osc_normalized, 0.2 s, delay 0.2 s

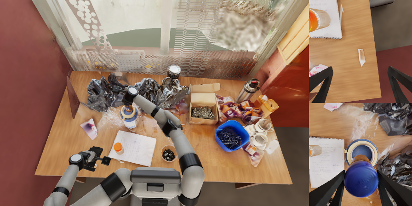R 515 205 331, 5 34 -94, 99 -17 -1, 51. L 142 363 236, 0 0 -100, -98 21 0, 88. Camera -97 -5 1335, 51 2 -86, 3 -100 -1

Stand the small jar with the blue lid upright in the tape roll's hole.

[-0.001, 0.024, -0.028, 0.000, 0.000, 0.000, 0.17, 0.000, 0.000, 0.000, 0.000, 0.000, 0.000, -1.00]
